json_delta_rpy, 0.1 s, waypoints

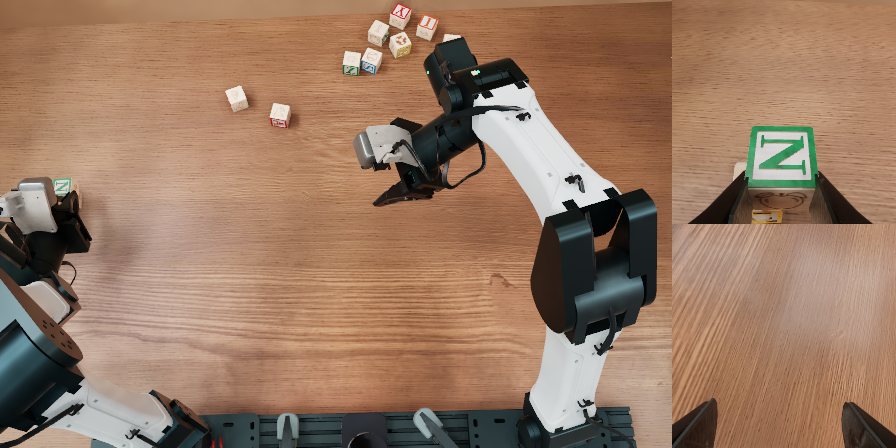R 350 -24 141, -19 68 -71, 97 26 -1, 60. L 365 466 61, 92 3 -40, 4 -100 2, 29. Camera 27 40 901, 32 -1 -95, -2 -100 0

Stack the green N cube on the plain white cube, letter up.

{"right": {"position": {"x": 0.4, "y": -0.8, "z": -0.5}, "rotation": {"roll": 0.0, "pitch": 0.2, "yaw": -0.3}, "grip": 0.65}, "left": {"position": {"x": 3.7, "y": 12.8, "z": -0.3}, "rotation": {"roll": 0.6, "pitch": -0.5, "yaw": 2.3}, "grip": 0.19}}
